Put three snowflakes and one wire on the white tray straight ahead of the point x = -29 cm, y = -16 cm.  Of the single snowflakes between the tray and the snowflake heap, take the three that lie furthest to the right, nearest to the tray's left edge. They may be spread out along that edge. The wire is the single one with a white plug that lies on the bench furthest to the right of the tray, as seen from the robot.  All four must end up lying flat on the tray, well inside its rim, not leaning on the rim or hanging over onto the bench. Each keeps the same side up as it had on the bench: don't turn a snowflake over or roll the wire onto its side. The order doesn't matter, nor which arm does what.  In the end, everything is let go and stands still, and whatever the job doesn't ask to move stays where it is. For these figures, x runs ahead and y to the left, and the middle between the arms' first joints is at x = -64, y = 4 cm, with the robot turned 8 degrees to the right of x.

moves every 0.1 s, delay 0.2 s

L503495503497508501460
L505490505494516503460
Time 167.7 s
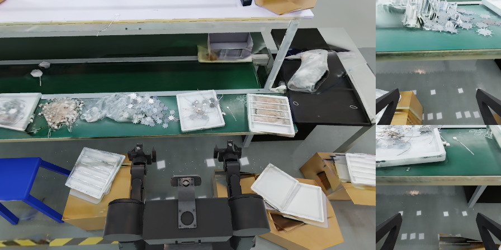C554 R549767407496540592600501504099e565775291 L436768403499539592600502500099e425775287

L498479512496517507462
L499475515497516506482
L504474515497516505500
L506477515495516506500
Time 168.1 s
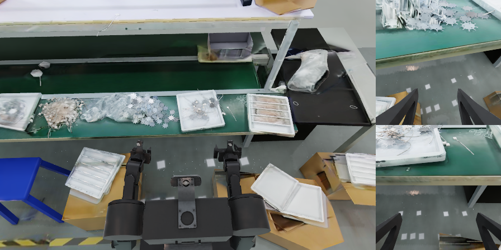C554 R549767407496540592600501504099e565775291 L439765404517548586598502479048e415772293

L507478519495515506500
L509479522496514505500
L510484523495513505500
L510489523494512505500
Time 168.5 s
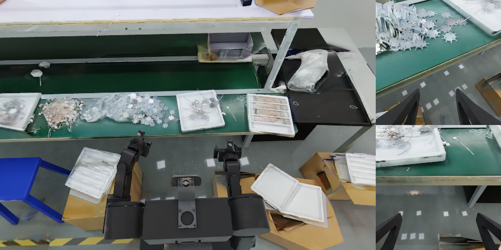C554 R549767407496540592600501504099e565775291 L443756410534555576590504457046e404766307

L511492525494512505500
L512494525495511505500
L511497526494510505500
L512498525494510505500e493473539
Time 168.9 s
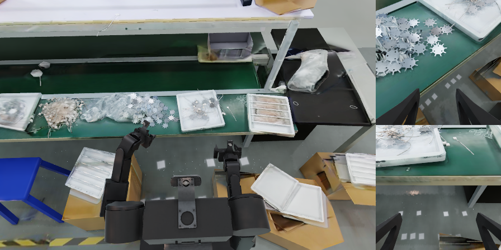C554 R549767407496540592600501504099e565775291 L448751418544562565580504440046e400759323

L511499527494509505500e494471539
L509501525494508507500
L510502526494507506500
L514502525494507504500
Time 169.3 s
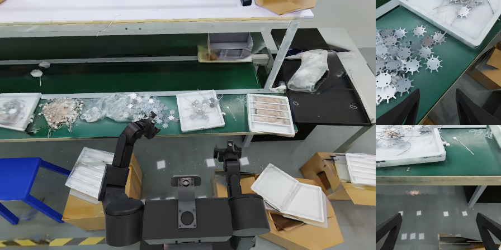C554 R549767407496540592600501504099e565775291 L454750427550569553570504429046e399750338

L518501525494507504500e507471535
L518501525495506504500e507468534
L513502526495505506500
L513502525495504505500
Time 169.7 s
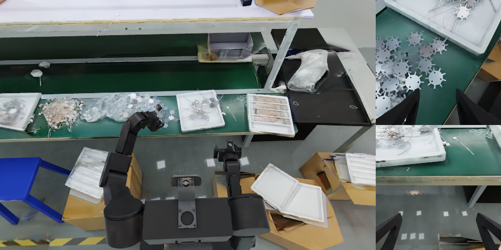C554 R549767407496540592600501504099e565775291 L461751437550576541561502421046e403739352

L518504523495504504500
L516504521495503505500
L508503516497502504500e511477519
L505504513498501504500e507479515
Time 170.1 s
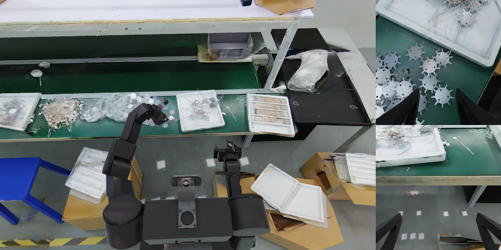C554 R549767407496540592600501504099e565775291 L466752444549580534557500418046e407731361

L502506510497501505500
L502506511497500504500
L506502509499501502500
L505503506499501503500
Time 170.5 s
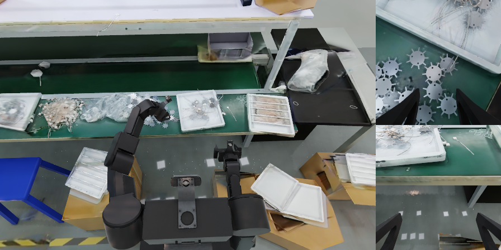C554 R549767407496540592600501504099e565775291 L468754449546583530556499417046e410725366

L501505505499500504500
L501505505499501504500
L503504504499501504500
L502501505499500503500
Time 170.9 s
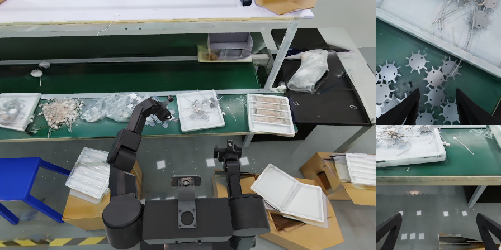C554 R549767407496540592600501504099e565775291 L469757450545585528555498417046e413723369

L502499503
L500498503
L500497502
L500496502
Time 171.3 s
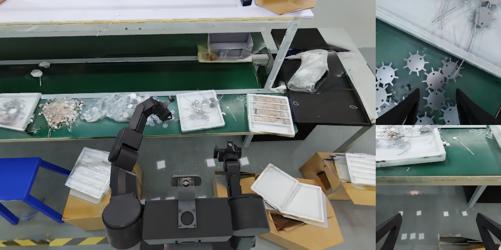C554 R549767407496540592600501504099e565775291 L470758451543586526555498417046e415721370

L501496502
L501497502
hold
hold
hold
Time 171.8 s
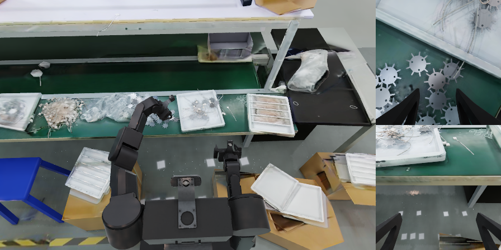C554 R549767407496540592600501504099e565775291 L470757452543586527555499416046e415721370

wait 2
L503508502
L505515504
L505515502
L502513501
L499511501
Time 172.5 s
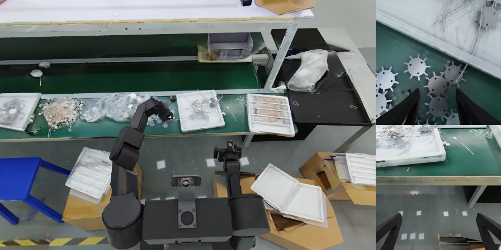C554 R549767407496540592600501504099e565775291 L471761453542586527554499416046e417721371

L498511500
L499510499
L500508499
L501509498
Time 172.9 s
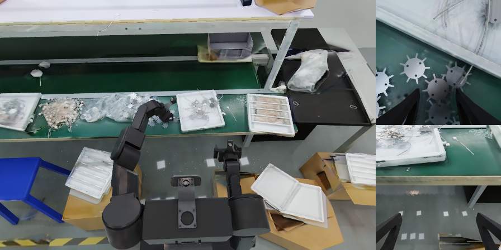C554 R549767407496540592600501504099e565775291 L471764453542586527555500416046e418721371

L501510498
L500512498
L500510498
L499507497
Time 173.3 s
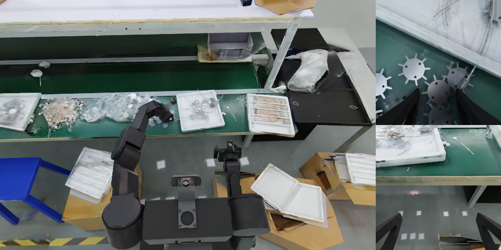C554 R549767407496540592600501504099e565775291 L471766454542586528555500416046e418721372

L499507497
L499507497
L500507497
L499507497
L499507497
L500507497
L499507497
L499507497499500500473
L499507497499500500473
L499507497499500500484
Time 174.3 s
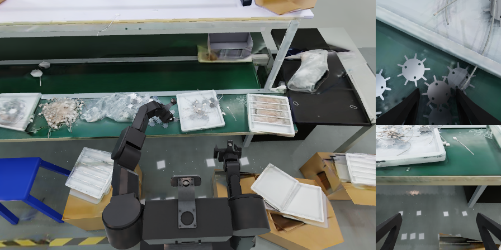C554 R549767407496540592600501504099e565775291 L471766454542586528555500416041e418721372

L499507497499500500494
L499500497499500500494
L499492497499499500494
L499477498499500500504
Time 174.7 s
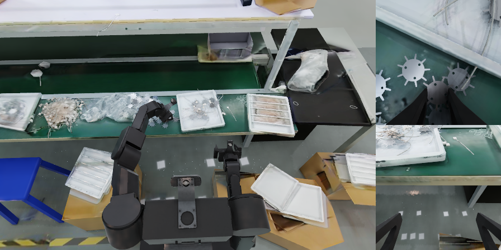C554 R549767407496540592600501504099e565775291 L471766454543586528554500416026e418721372

L501464499
L500455504503500498500
L499453507505500498500
L498463509505500498500
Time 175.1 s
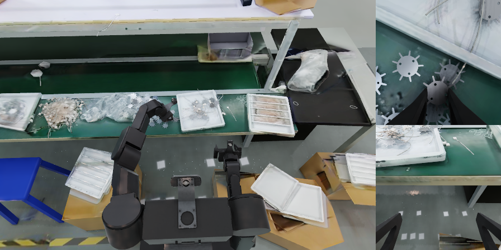C554 R549767407496540592600501504099e565775291 L472763451540589523554497416026e418721371

L498474507504500497500
L497485505502499498500
L497487504
L497487504
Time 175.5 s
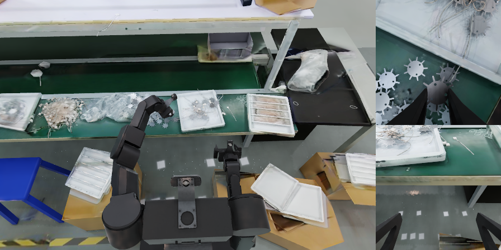C554 R549767407496540592600501504099e565775291 L472755452541588525554498416026e417719372

L497487504503500498500
L497489504
L498491503
L501494502
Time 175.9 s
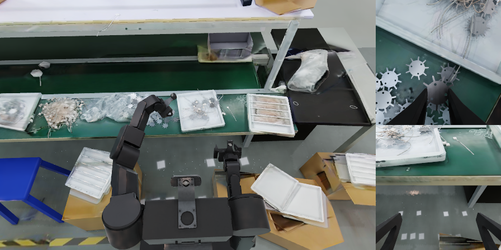C554 R549767407496540592600501504099e565775291 L471754452542587525555498416026e417719372

L502497501
hold
hold
hold
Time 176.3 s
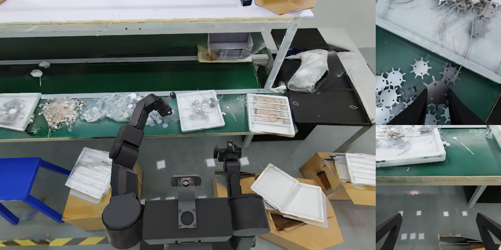C554 R549767407496540592600501504099e565775291 L471752453542587527555499416026e417719372

L514499495500498500500
L526499491500496500500
L541500484500498500500
L547507479499499500500
L543507481500500500500
L538506483500499500500e514509499
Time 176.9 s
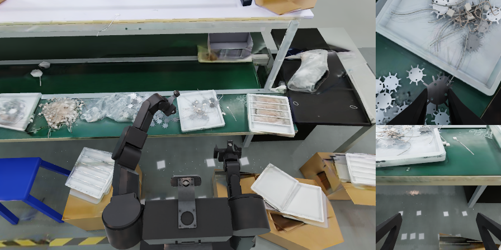C554 R549767407496540592600501504099e565775291 L479749452540587530561499421026e419721372

L538508483499498500500e515506500
L538510481500500501500
L531518484500500501500
L520526487499500501500
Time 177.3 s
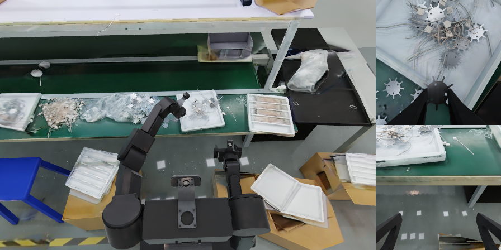C554 R549767407496540592600501504099e565775291 L492749448539586533565499424026e425724372

L510530491498499501500
L507527492498498502500
L508520493e502502499
L508518493e501500500
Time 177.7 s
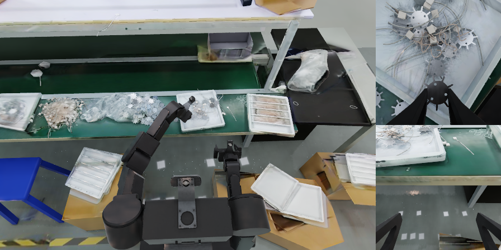C554 R549767407496540592600501504099e565775291 L498754446538586534567500426026e429728371

L503517495
L498514498
L497517498
L497518498
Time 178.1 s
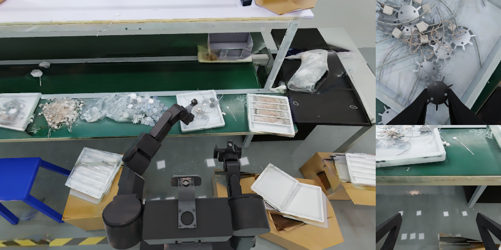C554 R549767407496540592600501504099e565775291 L501757444539586534567499425026e429728371

L497520497498499502500
L497518496498499502500
L498516495
L498514496
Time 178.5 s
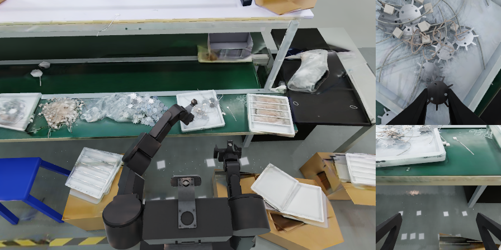C554 R549767407496540592600501504099e565775291 L501759445539585535567500426026e429728371

L498513496
L498513496
L499511496
L499507498
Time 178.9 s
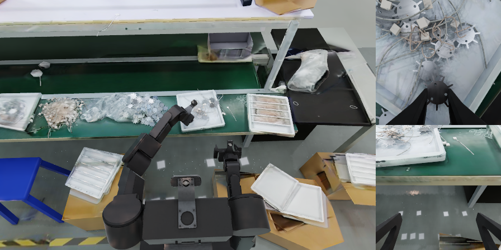C554 R549767407496540592600501504099e565775291 L501760444538586534567500426026e429729371

hold
hold
hold
L500500500500500500515
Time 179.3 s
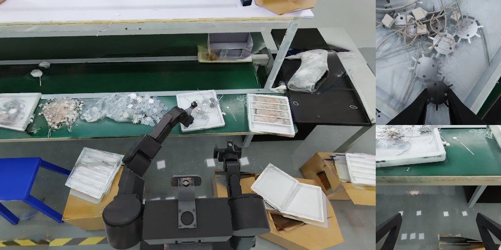C554 R549767407496540592600501504099e565775291 L500762444537587533567499426026e429730370

L500500500500500500515
L500492500500500500511
L500485500
L498470503501499499500
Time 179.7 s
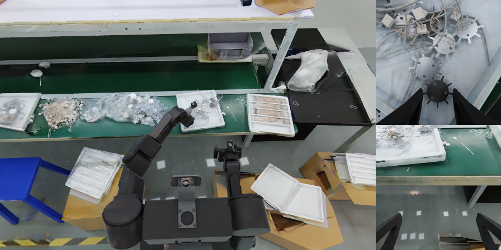C554 R549767407496540592600501504099e565775291 L500763444537587533567499426039e429730370

L497458507502498498500
L486459518504496497510
L475469526504494497510
L466483527502493498506e482480506
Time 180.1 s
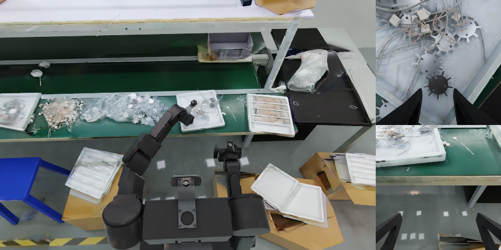C554 R549767407496540592600501504099e565775291 L499757444535588532569499428042e429728371

L464491528501493498500e483480505
L463492529502493501500
L466493527501493499500
L479493517501495499500
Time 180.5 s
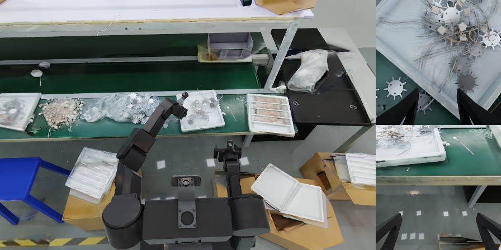C554 R549767407496540592600501504099e565775291 L488752453534586538575500434049e424722373

L478499518501494499500
L477504522502494498500
L473508523501493499500
L480512516500492499500
